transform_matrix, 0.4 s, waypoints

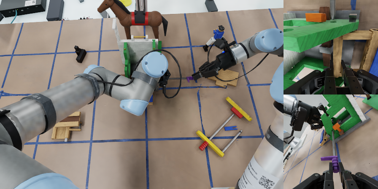R 576 -231 61, -30 87 -38, 75 -3 -66, 15. L 569 36 59, 32 25 -91, -95 3 -32, 16. Camera 175 -20 791, 40 4 -91, -2 -100 -5
right matrix: 0.584 0.753 -0.303 0.576 0.487 -0.025 0.873 -0.231 0.650 -0.657 -0.381 0.061; gripper: 0.015
left matrix: 0.051 -0.946 0.321 0.569 -0.967 0.033 0.251 0.036 -0.248 -0.324 -0.913 0.059; gripper: 0.016

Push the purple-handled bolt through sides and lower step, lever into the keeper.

right gripper: 0.000
left matrix: 0.049 -0.945 0.322 0.575 -0.968 0.035 0.250 0.036 -0.248 -0.324 -0.913 0.059; gripper: 0.000
